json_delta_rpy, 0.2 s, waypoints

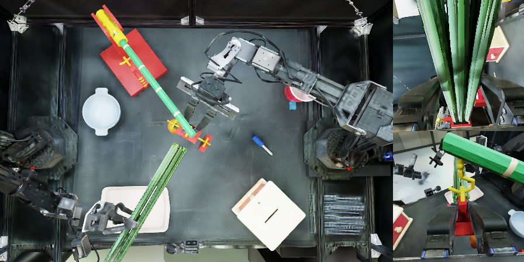R 38 7 301, -83 48 -28, 50 87 1, 12. L -186 138 248, -24 -97 -2, 3 1 -100, 50. Camera -6 4 1005, 6 -2 -100, 0 -100 2

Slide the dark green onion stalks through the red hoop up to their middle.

{"right": {"rotation": {"roll": 0.0, "pitch": -0.2, "yaw": -0.4}, "grip": 0.00}, "left": {"position": {"x": 25.0, "y": -15.0, "z": 0.0}, "rotation": {"roll": 0.1, "pitch": -0.2, "yaw": -0.2}, "grip": 0.61}}
